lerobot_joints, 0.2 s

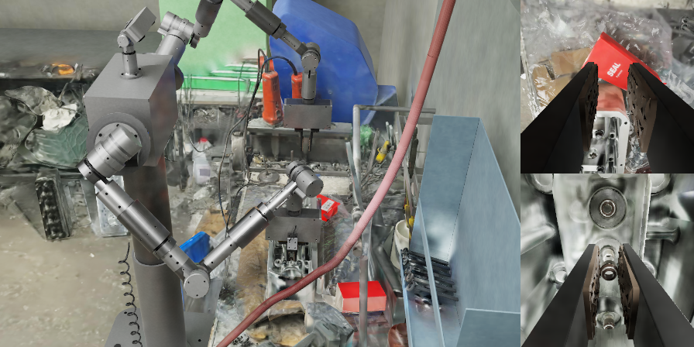R joints 135 -85 -93 -89 37 123 123, 441 -266 130, -1 0 -100, -100 -4 1, 12. L joints -68 91 84 -102 -28 -51 86, 459 145 248, 0 0 -100, 100 5 0, 19. Camera 487 -1560 1301, -9 82 -56, 99 10 0
{"right_j1.pos": 134.8, "right_j2.pos": -84.5, "right_j3.pos": -93.4, "right_j4.pos": -89.2, "right_j5.pos": 36.9, "right_j6.pos": 123.3, "right_j7.pos": 122.7, "right_grip.pos": 15, "left_j1.pos": -67.8, "left_j2.pos": 91.1, "left_j3.pos": 84.3, "left_j4.pos": -102.3, "left_j5.pos": -28.4, "left_j6.pos": -51.4, "left_j7.pos": 86.3, "left_grip.pos": 24}

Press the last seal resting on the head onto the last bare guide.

{"right_j1.pos": 134.4, "right_j2.pos": -84.5, "right_j3.pos": -93.6, "right_j4.pos": -89.4, "right_j5.pos": 36.8, "right_j6.pos": 122.8, "right_j7.pos": 122.7, "right_grip.pos": 7, "left_j1.pos": -67.8, "left_j2.pos": 91.1, "left_j3.pos": 84.3, "left_j4.pos": -102.3, "left_j5.pos": -28.4, "left_j6.pos": -51.4, "left_j7.pos": 86.3, "left_grip.pos": 24}
